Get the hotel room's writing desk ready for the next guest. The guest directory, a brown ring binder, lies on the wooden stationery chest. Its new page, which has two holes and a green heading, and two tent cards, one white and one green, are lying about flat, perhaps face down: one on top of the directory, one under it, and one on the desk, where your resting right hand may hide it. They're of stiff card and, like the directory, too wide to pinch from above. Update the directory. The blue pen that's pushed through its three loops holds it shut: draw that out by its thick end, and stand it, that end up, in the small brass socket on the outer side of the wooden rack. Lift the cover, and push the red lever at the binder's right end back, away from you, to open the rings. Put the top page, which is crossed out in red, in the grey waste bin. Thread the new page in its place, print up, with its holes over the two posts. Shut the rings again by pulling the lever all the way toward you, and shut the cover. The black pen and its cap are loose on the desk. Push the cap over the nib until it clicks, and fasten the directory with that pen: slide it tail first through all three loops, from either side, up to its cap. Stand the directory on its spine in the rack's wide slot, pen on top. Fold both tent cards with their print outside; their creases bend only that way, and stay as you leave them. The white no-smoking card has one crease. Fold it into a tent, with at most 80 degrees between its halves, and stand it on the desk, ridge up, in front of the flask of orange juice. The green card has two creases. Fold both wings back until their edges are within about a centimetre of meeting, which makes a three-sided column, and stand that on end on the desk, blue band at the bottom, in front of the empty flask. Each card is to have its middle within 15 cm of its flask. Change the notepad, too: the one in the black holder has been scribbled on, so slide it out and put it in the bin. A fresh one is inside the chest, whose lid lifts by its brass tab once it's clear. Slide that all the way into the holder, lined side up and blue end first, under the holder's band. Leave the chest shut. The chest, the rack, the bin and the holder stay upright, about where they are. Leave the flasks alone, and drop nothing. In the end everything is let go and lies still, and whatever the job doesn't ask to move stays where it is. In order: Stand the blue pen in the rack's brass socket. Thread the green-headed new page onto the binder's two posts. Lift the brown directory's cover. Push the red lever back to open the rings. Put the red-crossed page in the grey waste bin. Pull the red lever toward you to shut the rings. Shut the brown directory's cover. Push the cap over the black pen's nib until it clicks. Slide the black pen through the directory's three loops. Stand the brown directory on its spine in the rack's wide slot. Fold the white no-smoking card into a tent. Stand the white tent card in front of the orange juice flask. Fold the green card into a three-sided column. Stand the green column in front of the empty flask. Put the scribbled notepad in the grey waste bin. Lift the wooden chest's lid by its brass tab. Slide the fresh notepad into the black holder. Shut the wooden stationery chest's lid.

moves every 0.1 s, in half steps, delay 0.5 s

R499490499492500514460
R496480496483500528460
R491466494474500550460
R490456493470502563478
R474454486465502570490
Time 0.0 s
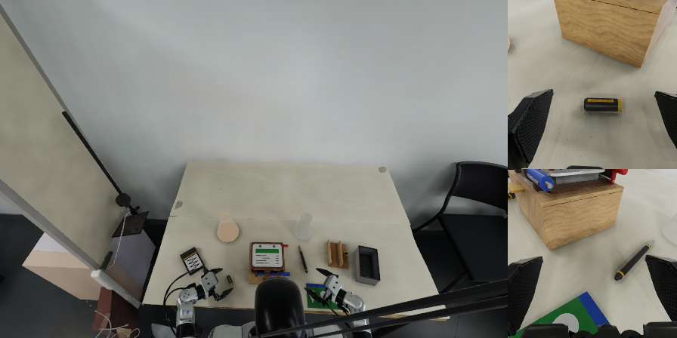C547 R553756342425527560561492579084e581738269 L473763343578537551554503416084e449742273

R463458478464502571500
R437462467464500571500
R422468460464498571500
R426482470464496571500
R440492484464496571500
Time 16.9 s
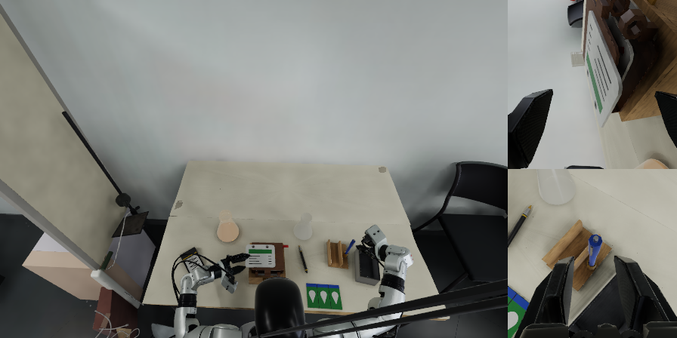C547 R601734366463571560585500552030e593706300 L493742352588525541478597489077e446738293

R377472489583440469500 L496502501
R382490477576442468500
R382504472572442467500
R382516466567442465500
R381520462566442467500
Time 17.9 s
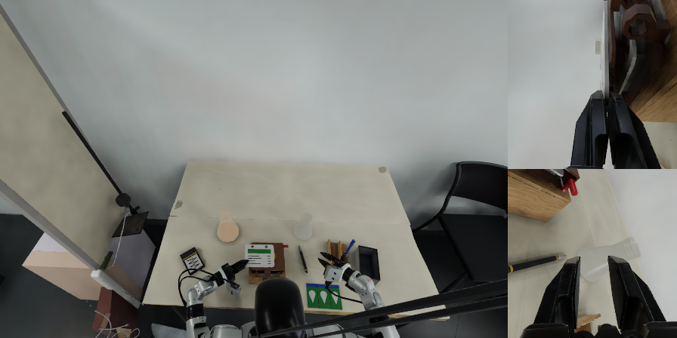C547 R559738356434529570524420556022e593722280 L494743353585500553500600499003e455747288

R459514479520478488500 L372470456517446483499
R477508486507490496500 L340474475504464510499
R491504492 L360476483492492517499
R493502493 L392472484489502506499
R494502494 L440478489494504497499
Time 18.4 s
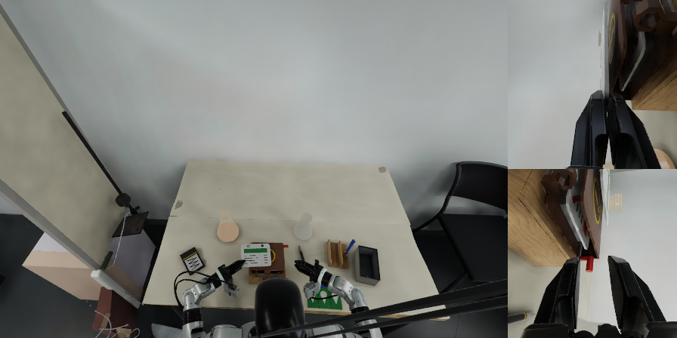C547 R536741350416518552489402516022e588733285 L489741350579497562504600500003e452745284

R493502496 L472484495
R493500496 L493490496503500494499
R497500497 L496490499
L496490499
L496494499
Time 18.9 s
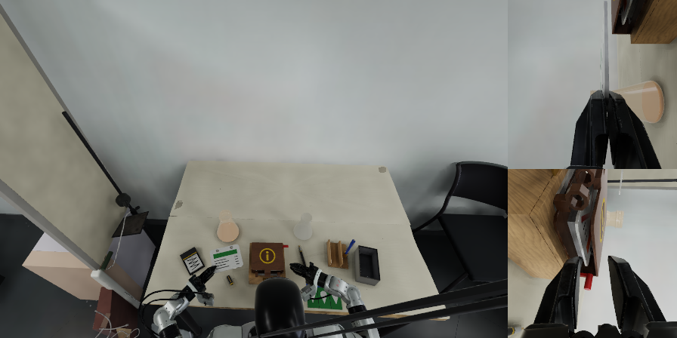C547 R533742348414518548484402509022e587734286 L462737345567502574498600499003e445738274

L497496500
hold
hold
hold
hold
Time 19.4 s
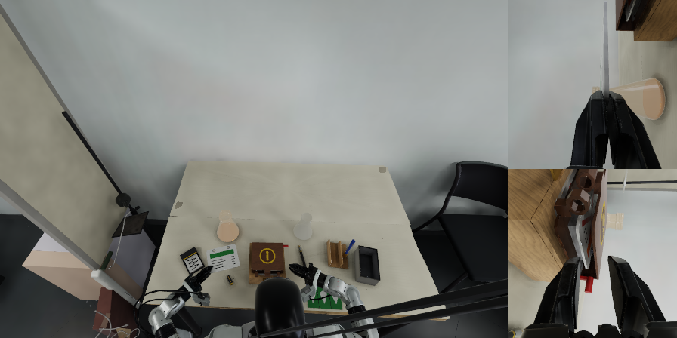C547 R532743348414518547484402509022e587735286 L461736344568500574501600499003e443736275

R485502507
R468504516
R463504517
R469506515
R475506512
R475504512
R483486517479504510500
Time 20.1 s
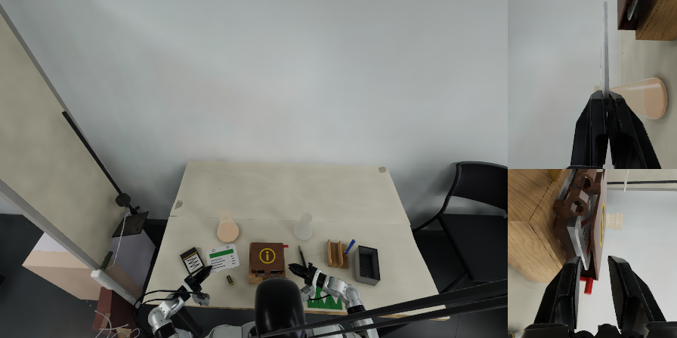C547 R531742348413517547485401509022e586735287 L460736344568500574501600500003e443736275

R492468526458508520500
R496450533442512533500
R498448537437512536500
R498452542435512538500
R498458545434510536500
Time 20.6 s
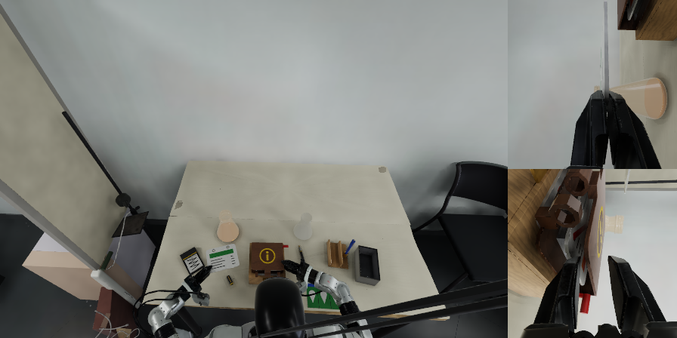C547 R525743352414518547485402511022e583738291 L460736344568500574501600500003e443736275

R499468552434512536500
R501476557433512535500
R501486559434514533500
R501494562434514533500
R501502562437512533500
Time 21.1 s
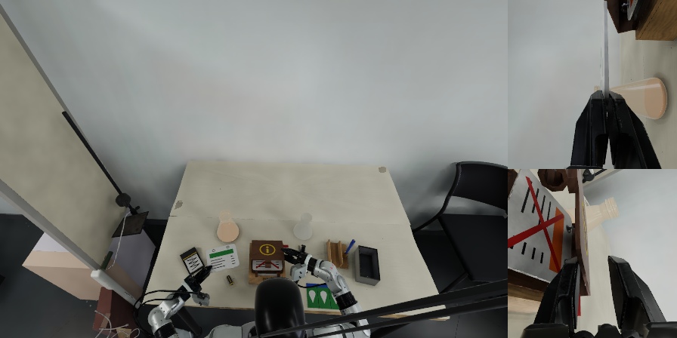C547 R524734360414518547509413549022e582737298 L460736344568500574501600500003e443736275

R504508562438512532500
R503514557444512529500
R503514551448512527500
R520508531468506516500
R540500514487502507500
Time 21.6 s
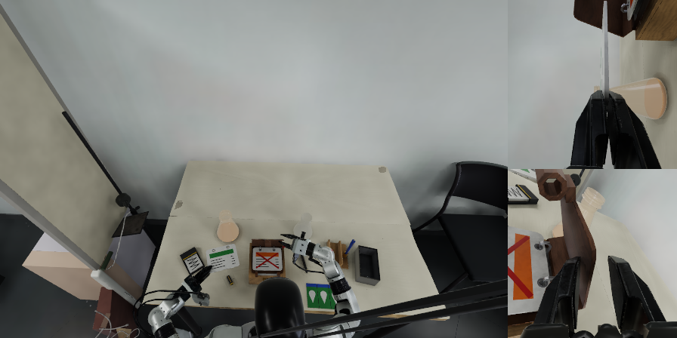C547 R523729372413518547533451581022e577734309 L460736344568500574501600499003e443736275

R575474478499498493500
R597452452500498489500
R564496434494494475500
R512548431488490469500
R487574456490490473500
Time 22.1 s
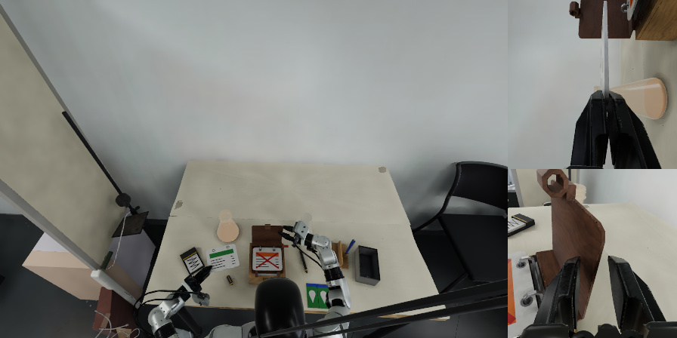C547 R525733381413519546545490589022e572732315 L460736344568500574501600499003e443736275

R490574485494494477500
R497544503501498487500
R501522504501500493500
R503502506
R503498506
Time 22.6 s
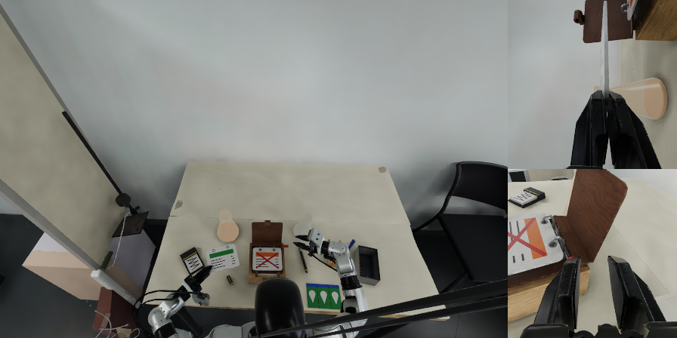C547 R538737370416535541541491591022e582730308 L460736344568500574501600499003e443736275

R503498506
R503496506
R501496504
R500496503
hold
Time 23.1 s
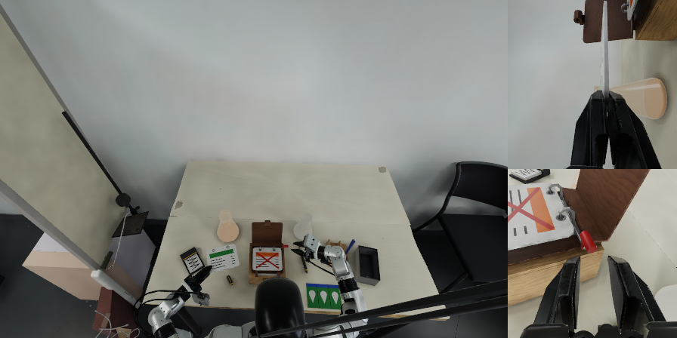C547 R537745369417541539538491592022e582731306 L460736344568500574501600499003e443736275

hold
hold
hold
R487504502504500499506
R475510500507500496506
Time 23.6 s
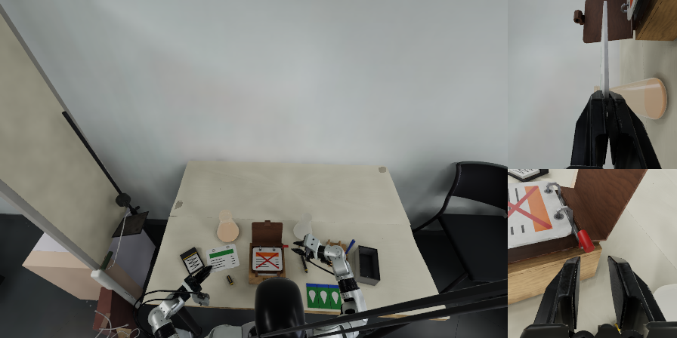C547 R537744369418541539538490592022e581732307 L460736344568500574501600499003e443736275

R466512500506500497500
R466514500
R469516500
R469512500
R482508510486506506500
R495504520470512513500
R503508520456520519500
R503510514449522526500
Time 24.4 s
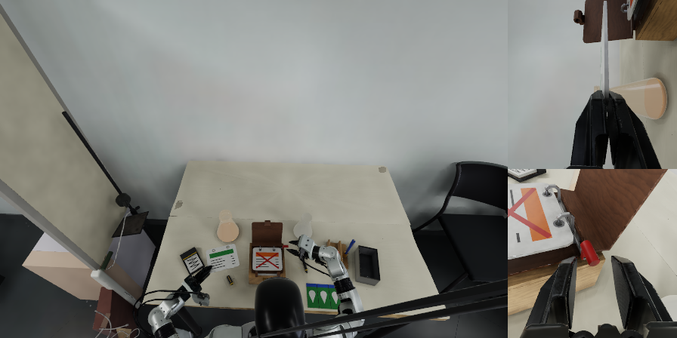C547 R532746370419541541539486591027e579733308 L460736344568500574501600499003e443736275

R503512511448524527500
R503512511448526527500
R500506503465518519500
R497502494482508510500
R510494493494502503500
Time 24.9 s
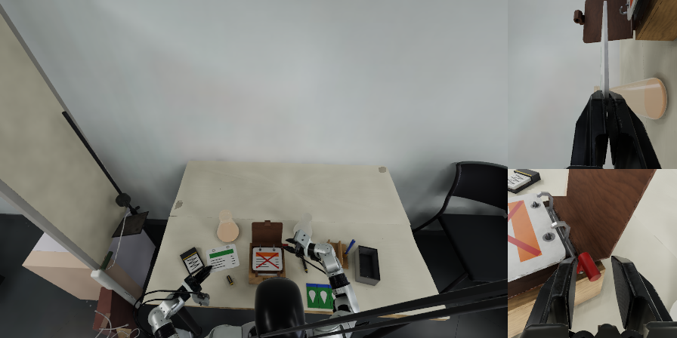C547 R529747373419542541546503589027e576733311 L460736344568500574501600499003e443736275

R524488490
R539478488508494497500
R548468485518490496500
R535460487541482484500
R521456487559476477500
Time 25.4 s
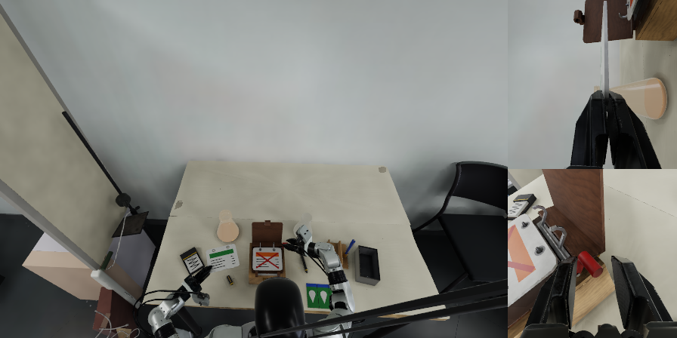C547 R530749375419542541556531577027e574733313 L460736344568500574501600499003e443736275

R511458486569472469500
R511460483572472469500
R511468477573472468500
R510476473573472468500
R509488465573472468500
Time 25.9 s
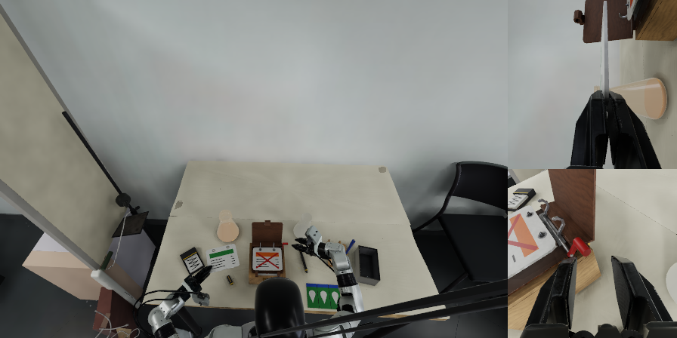C547 R539743373420542543553516583027e580730310 L460736344568500574501600499003e443736275

R508494460575472467500
R502502455575472467500
R494506452575472467500
R475518445573472468500
R460526441573472468500
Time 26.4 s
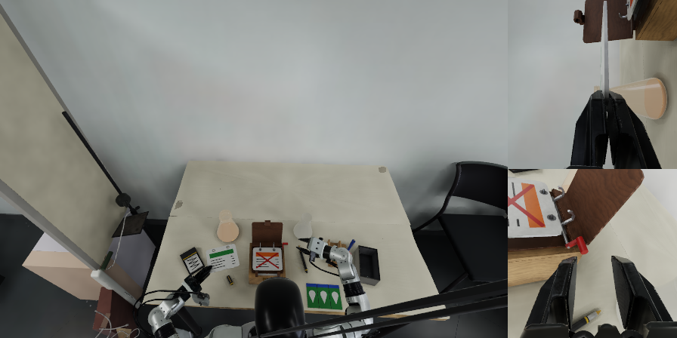C547 R542738368420537547533461586027e584731302 L460736344568500574501600499003e443736275

R444534437573472468500
R440540436573472465500
R450536445559478471500
R461530457544482475500
R480518475522490486500
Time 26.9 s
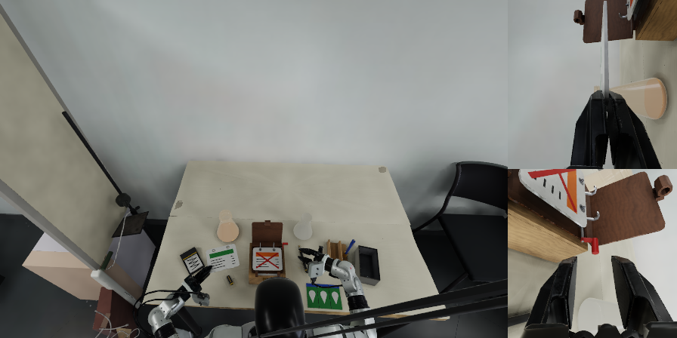C547 R541740359419530550504417556027e585735293 L460736344568500574501600499003e443736275

R490510485508494494500
R497506492
R497504492
R499504493
R499504493
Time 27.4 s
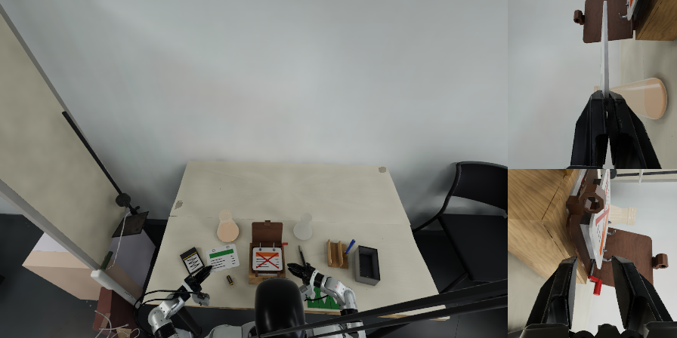C547 R531746349417524550479403513027e579742286 L460736344568500574501600499003e443736275

R497502494
R496500496
R497500497
hold
hold
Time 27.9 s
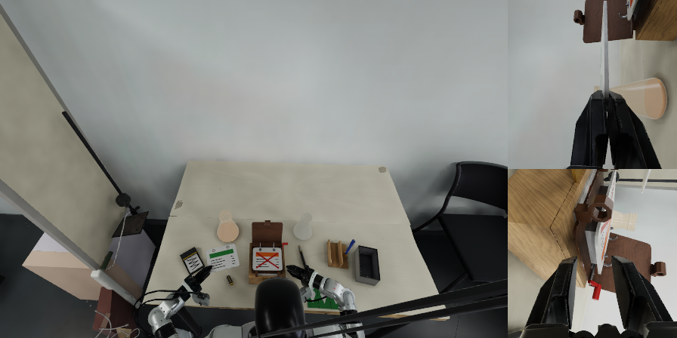C547 R530747348417525549477403510027e579743285 L460736344568500574501600499003e443736275

hold
hold
R485498510499502504494
R469498520500504508494
R461498526502504510500
R464506526503502506500
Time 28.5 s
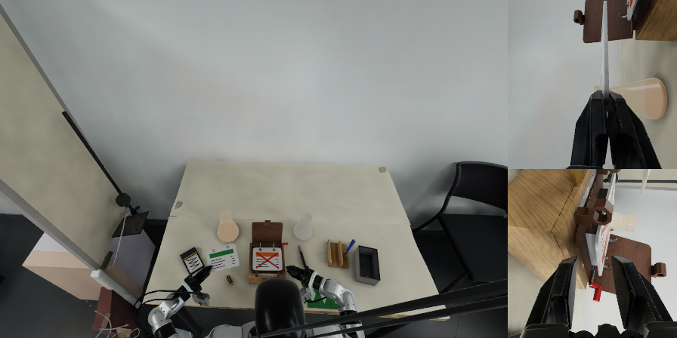C547 R530747347416524549478403510027e578743285 L460736344568500574501600499003e443736275

R479508519
R490508510
R499506504
R500504503
R500502503
hold
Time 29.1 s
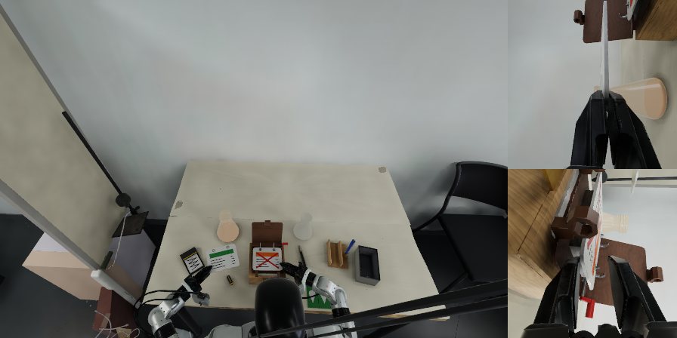C547 R523746351415517550485402509022e574746287 L460736344568500574501600499003e443736275

hold
hold
hold
R500502500507502513478
R500502500513502524478
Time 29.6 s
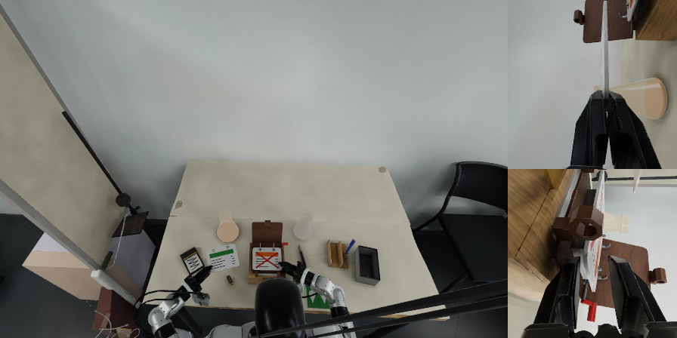C547 R523747351415517550485402509022e573746288 L460736344568500574501600499003e443736275

R501504499512500520491
R504512499504500504500
R504496499504500504500
R503482500506500508500
R507466493503502508499
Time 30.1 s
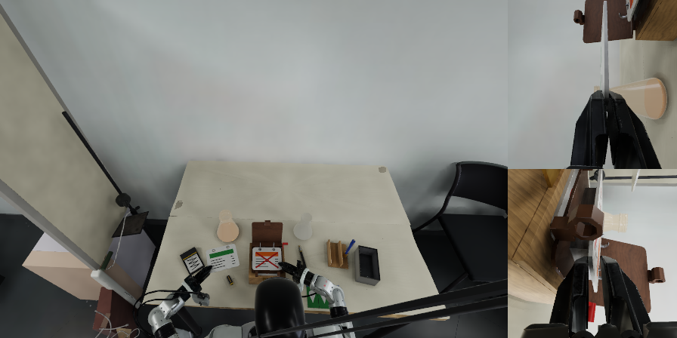C547 R522746352415512551490401506006e573746288 L460736344568500574501600499003e443736275

R508454486501504507499
R555436492492522514499
R600428506483538520499
R633424518475550526499
R640420522475554529499
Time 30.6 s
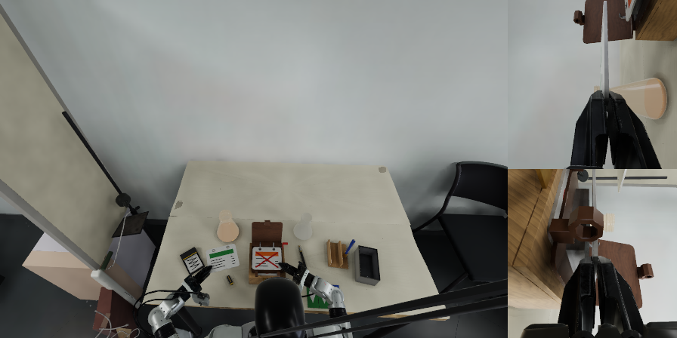C547 R522746352414504551497400501003e571747287 L460736344568500574501600499003e443736275

R643422522475554529499
R645422521473556527499
R646430520472556529499
R649436519469558531499
R645456521466560537499
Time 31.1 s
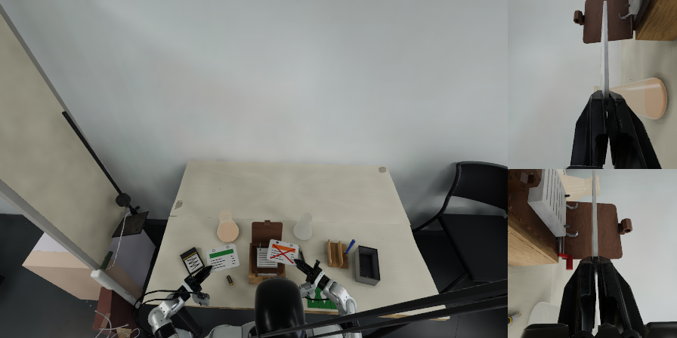C547 R539735352428504569508401513003e576744279 L460736344568500574501600499003e443736275

R639472524465560541499
R629492523465560547499
R623502523462558550499
R617518509462556556499
R612524494462550558499
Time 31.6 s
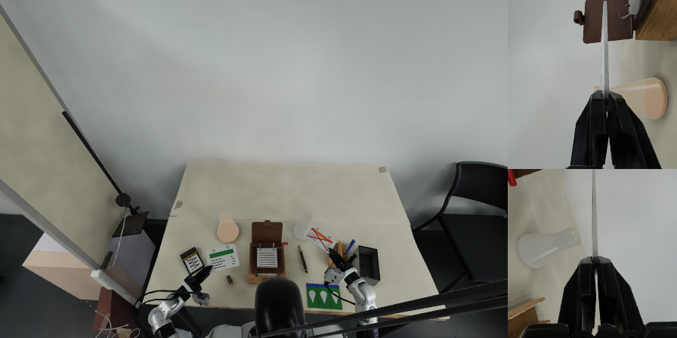C547 R570722357461511591536410526003e583738275 L460736344568500574501600499003e443736275

R601534471464542565499
R593534456467536568499
R583540438471530572499
R577540430474526575499
R557552441482520558499
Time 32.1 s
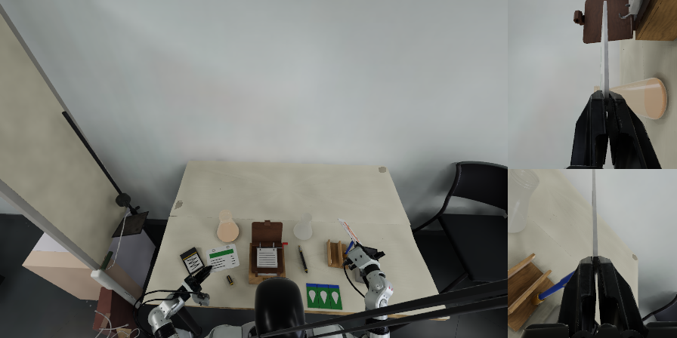C547 R595721362493529595574438525003e589732281 L460736344568500574501600499003e443736275

R539558460491514538499
R524566481496506527499
R520566494497502525499
R518568501498500528499
R516570501496500533499
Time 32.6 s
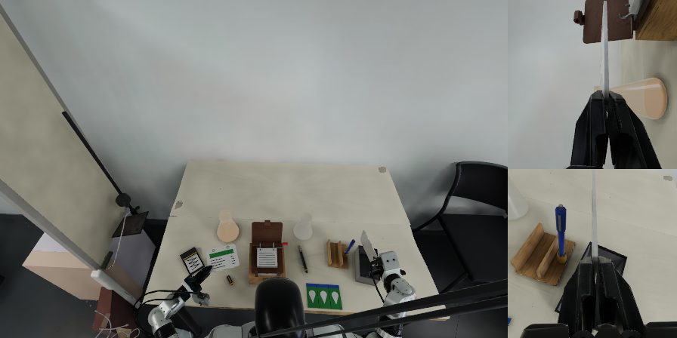C547 R612732351493550587599490514003e591728282 L460736344568500574501600499003e443736275

R516556498498500528499
R514542497497500523499
R511518497499500510499
R508504497
R506494497
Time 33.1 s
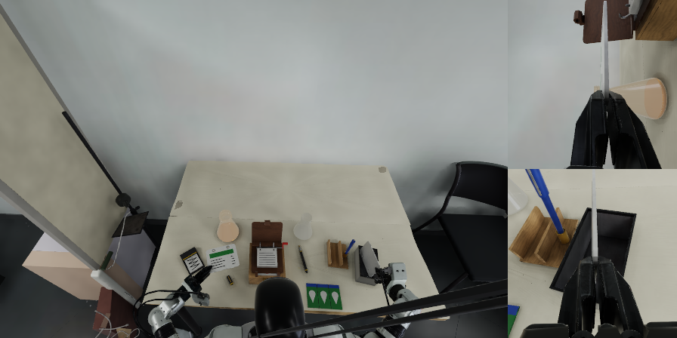C547 R617748349484550585598516509003e590730282 L460736344568500574501600499003e443736275

R504494499
R504494499
R504492499
R504494499
R503494500
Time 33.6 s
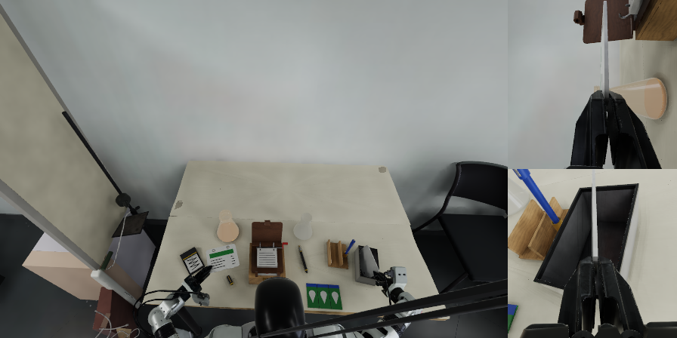C547 R618755349478549584595529509003e590730286 L460736344568500574501600499003e443736275

R503496500
hold
hold
hold
hold
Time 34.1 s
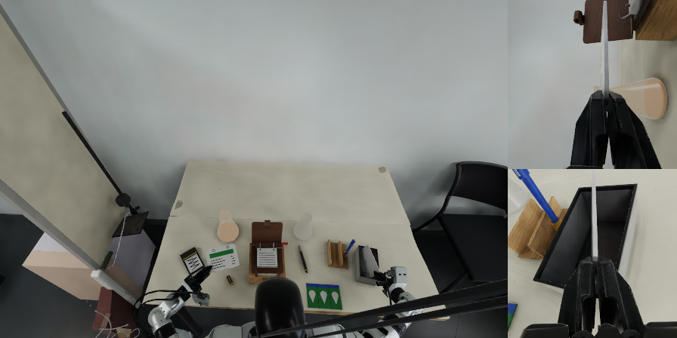C547 R618755348478550584596528508003e590729286 L460736344568500574501600499003e443736275

R500498500500500500519 L548508505500508500499
R500498500500500500519 L596516513500518500499
R500500500500500500513 L633518518501526499499
L639518521503528500499
R501484490 L640524520501528501499
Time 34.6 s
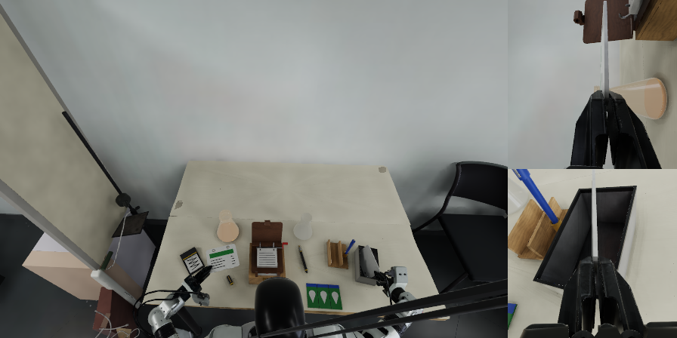C547 R618755348478550584596528509003e590729286 L460736344568500574501600499003e444736275

R504468479 L642528518500528503499
R467454488500490503500 L615532520499522504499
R429450504500480508500 L587538523499516504499
R384466530499470513500 L547530515499510504499
R361484545496466516500 L524518507
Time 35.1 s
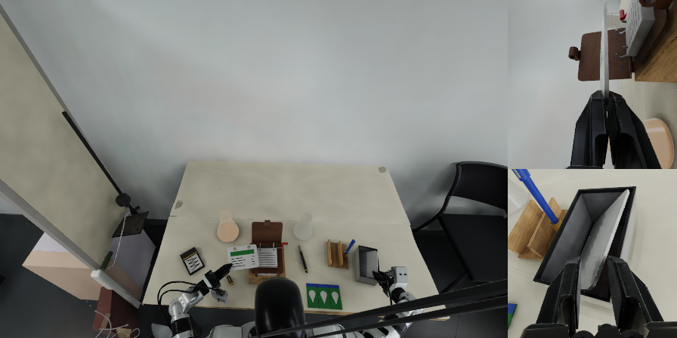C547 R619754348478550584596528509020e590729286 L482738347577498563502600501003e449743278

R346500554493464516500e488518530 L510506498
R344504554490462516500e486514543 L508498500
R342508553490462516500 L508496500
R344510554490462516500 L508496500
R345512553489462514500 L507498499
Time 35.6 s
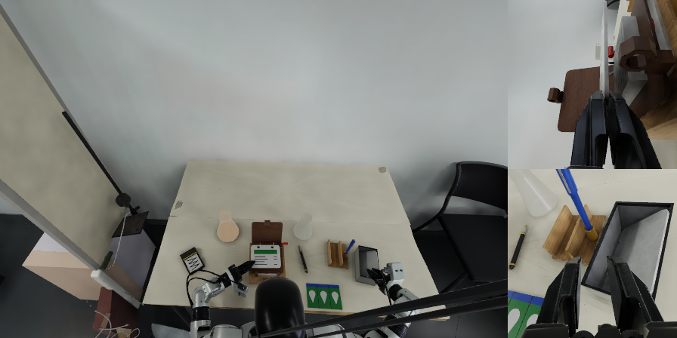C547 R607746349466549581593532520020e590729284 L500744352584499554501600500003e457748287

R346512551489462514500 L504498499
R345512550487462516500
R348514550487464516500
R377514540490470510500
R410518532493478504500
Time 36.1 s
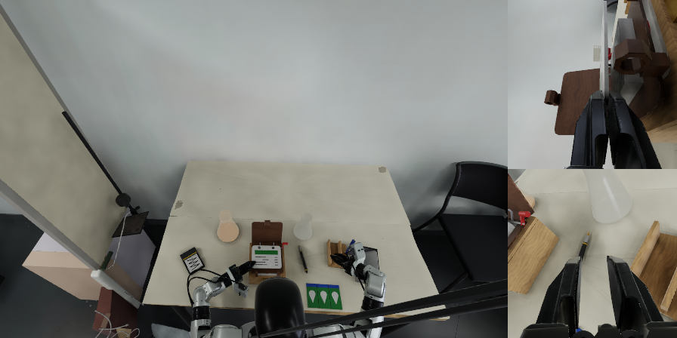C547 R573745362440546565579543543020e586733295 L501745352585500553500600500003e457748287

R454514519496490499500
R476508507497494500500
R490502502
R492498503
R492496503
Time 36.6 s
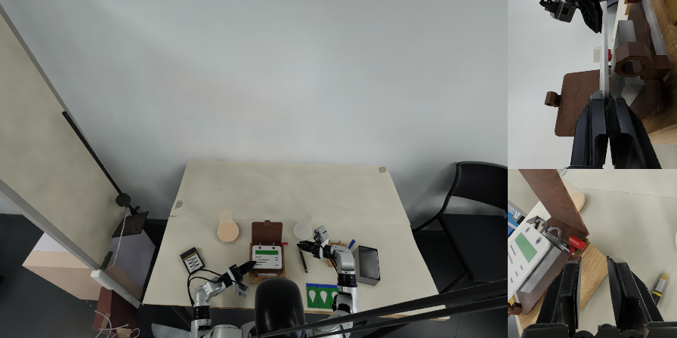C547 R542745373420540544560554559020e576733312 L501745352585500553500600500003e457748287

R492496503
R494496503
R496498501
hold
hold
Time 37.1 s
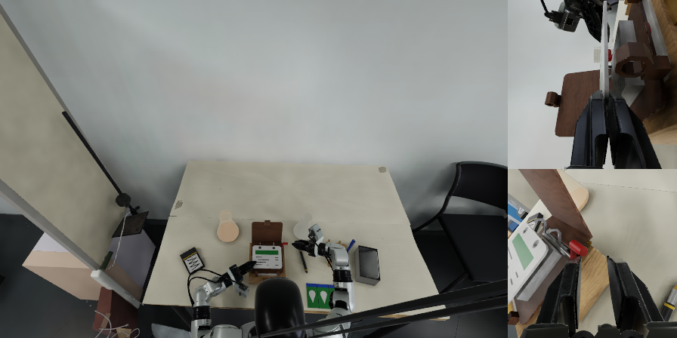C547 R539747374418541541558556560020e574732314 L501745352585500553500600501003e457748287

hold
L497502497
L491502494500498500499
L491504494
L491504497
L494502500
L494504500
L494504500
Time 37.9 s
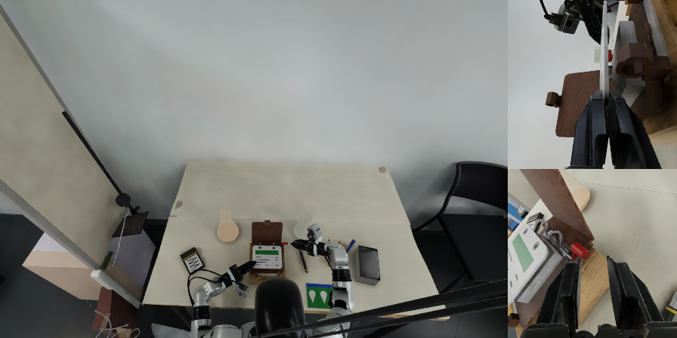C547 R538746374418541541557555561020e573732315 L501744352585499552501600501003e457748287

L494504500
L496504501
hold
hold
hold
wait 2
